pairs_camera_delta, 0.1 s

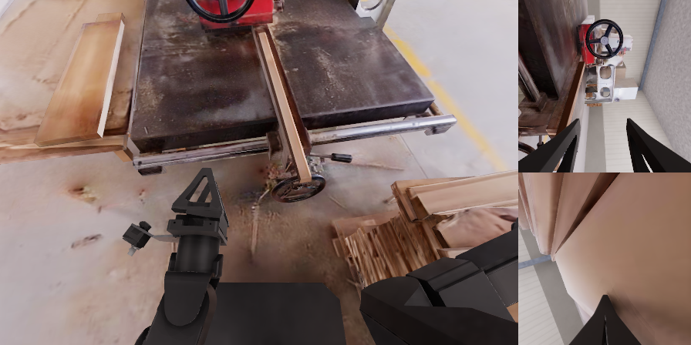R 635 197 471, 77 52 38, -52 16 84, 0. L -81 15 369, 3 -89 46, 1 -46 -89, 47. Base. Camera 481, 0 -50 -87

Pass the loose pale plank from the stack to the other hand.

R: position x=-19 y=+1 z=+0 rotation rx=+0.0 ry=+0.4 rz=-0.2 | L: position x=+0 y=+0 z=+0 rotation rx=+0.0 ry=-0.1 rz=+0.0 grip=+1 | base forward=+0 left=+0 turn_left=+0.0
